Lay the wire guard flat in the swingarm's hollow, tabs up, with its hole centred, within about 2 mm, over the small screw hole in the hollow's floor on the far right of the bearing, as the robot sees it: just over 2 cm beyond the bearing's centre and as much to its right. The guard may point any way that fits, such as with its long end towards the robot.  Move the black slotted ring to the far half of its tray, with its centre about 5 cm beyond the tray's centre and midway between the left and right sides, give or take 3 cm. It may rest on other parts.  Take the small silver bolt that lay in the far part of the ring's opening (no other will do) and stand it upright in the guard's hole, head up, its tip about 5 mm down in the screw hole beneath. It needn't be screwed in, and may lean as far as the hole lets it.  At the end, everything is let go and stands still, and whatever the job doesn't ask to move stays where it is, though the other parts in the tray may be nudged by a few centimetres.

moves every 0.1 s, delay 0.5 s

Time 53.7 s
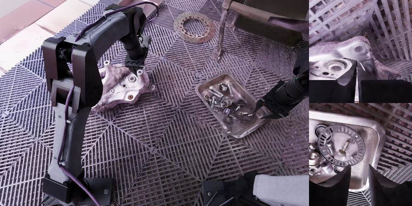C564 R593625299517598512559500420027 L482631344515599504596486476001

hold
hold
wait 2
L500499501500500500514
L500498501500500500507
L500497501
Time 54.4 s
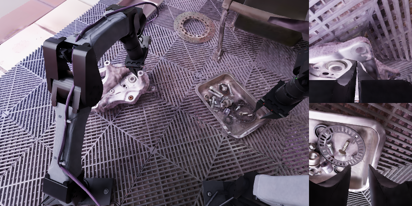C564 R593625299517598512559500420027 L482632344515599504596486476001

L502497501
L501491501
L500485501
L496463501
L493445500
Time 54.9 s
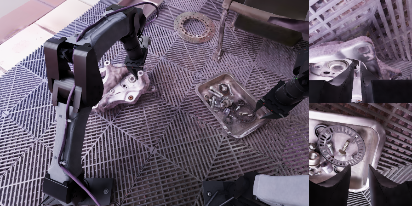C564 R593625299517598512559500420027 L481632343514599503596487476006

L492446501511502498500
L489456502520503497500
L482461490522504499500
L477454484524504500500
L474453483526505501500
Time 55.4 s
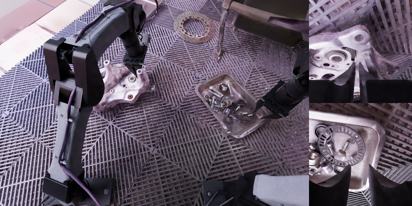C564 R593625299517598512559500420027 L481623342513599499596487477005

L473459482526505501500
L473466480525504502500
L473471478524504503500
L472473472524504500500
L471474467524504498500
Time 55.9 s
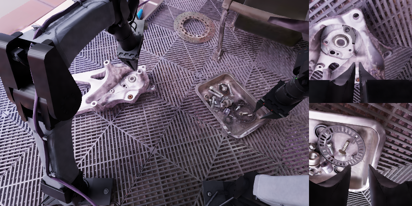C564 R593625299517598512559500420027 L479611341519594527595490470005

L471479461522504496500
L474483457521505494500
L483490465515506495500
L487493466514506494500
L489495468514507494500
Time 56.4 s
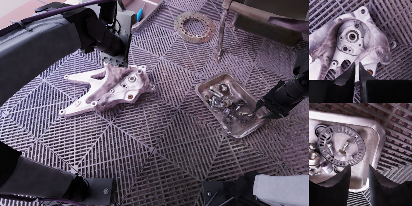C564 R593625299517598512559500420027 L470601334523579557593499464005

L488496465513506494500
L494494476510506496500
L496496480508506497500
L496500482507505497500
L495500481508504497500
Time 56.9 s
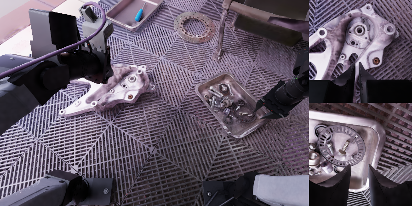C564 R593625299517598512559500420027 L462596322531561573592500461005

L497497483508504497500
L497498484507504498500
L497500486506504498500
L497501487506504498500
L498500487506504498500
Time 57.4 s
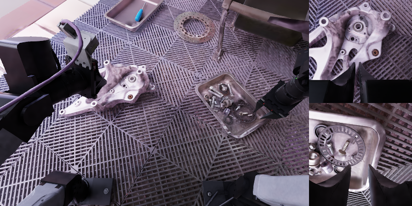C564 R593625299517598512559500420027 L459594315536550579591500459005

L499501488505504499500
L500501490504504500500
L500502493503503500500
L500503494502502500500
L500503495
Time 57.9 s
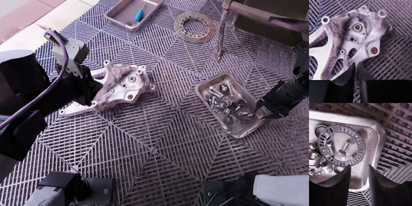C564 R593625299517598512559500420027 L457593311539544581590499457005

L500502495
L500502495
L500502496
L500501498
hold
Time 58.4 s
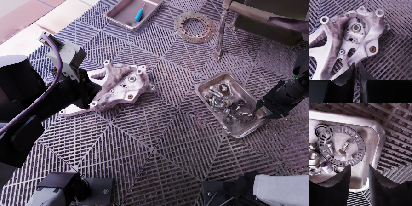C564 R593625299517598512559500420027 L457593310540542581590499456005

hold
hold
R502509500
R503517500500500501500
R503521498
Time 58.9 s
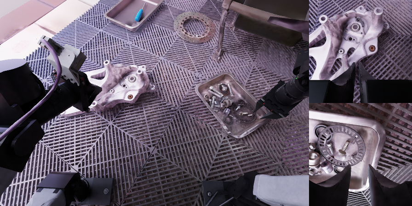C564 R593625299517598512559500420027 L457593309542541581589500455005

R501522495497500502500
R500518496498500502500
R500516496
R500514496
R499511496
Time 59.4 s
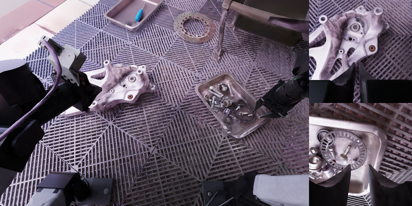C564 R594629300517598513559501419027 L457593309542541581589500455005

R498511496
R498511497
R498513497
R498512496
R497509496
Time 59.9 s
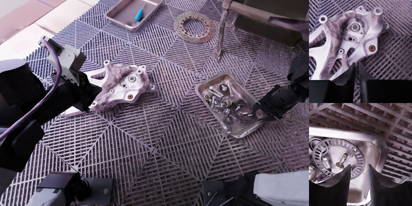C564 R595633300517598513558500418027 L457593309542541581589500455005

R498506496
R498505497
R498505497
R498505497
R498504497
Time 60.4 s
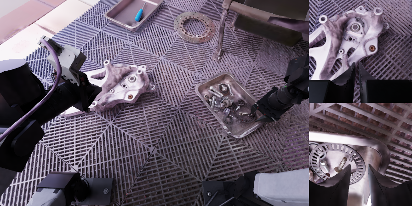C564 R595636300517598512558500418027 L457593309542541581589500455005

R499502499
hold
hold
R500500500500500500473
R501500500500500500473
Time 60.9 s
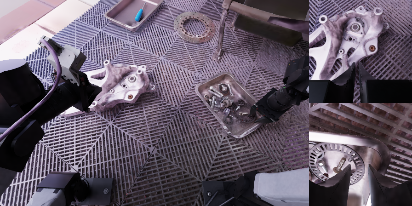C564 R594637299516598512558500419027 L457593309542541581589500455005

R501500500500500500484
R500500500500500500484
R500500500500500500484
hold
hold
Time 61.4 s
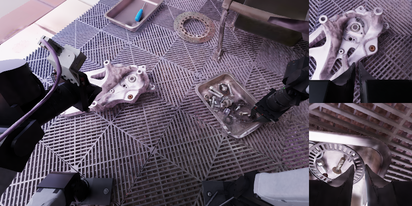C564 R594637299516598512559500419016 L457593309542541581589500455005

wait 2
R500485500
R500470501
R496461510
R495454524506500497490
R487463535507500496490
R478475541507501496490
R473485542505502497490
R481491530503504498490
R483494526502505498490
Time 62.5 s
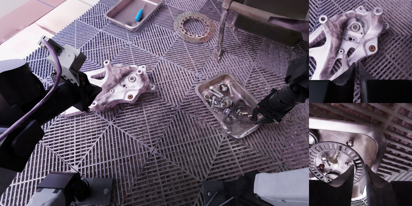C564 R592630299512599507560498420016 L457593309542541581589500455005

R485492525502505497490
R484492527502504497490
R486492524502503497490
R489492521502503497490
R491492518503503497490
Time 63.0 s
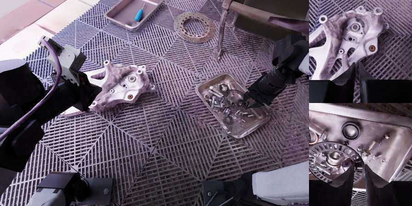C564 R584627309513599510561500421016 L457593309542541581589500455005

R494492515503503497490
R497494512503503497490
R499497511503502497490
R499499511503502497490
R498501511502501497490
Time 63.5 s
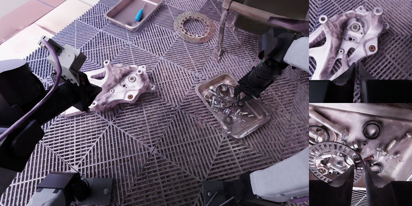C564 R577628316513599510560500420016 L457593309542541581589500455005

R497502508502501498490
R498500507502501498490
R498498506502502498490
R498498504
R498498504
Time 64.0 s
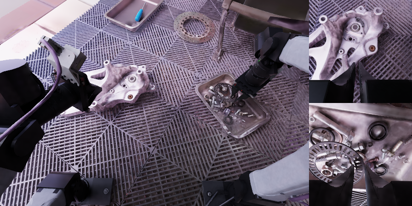C564 R577629318514599510560500420016 L457593309542541581589500455005

R498498504
R498498503
R499498503
R500498503
R501498502
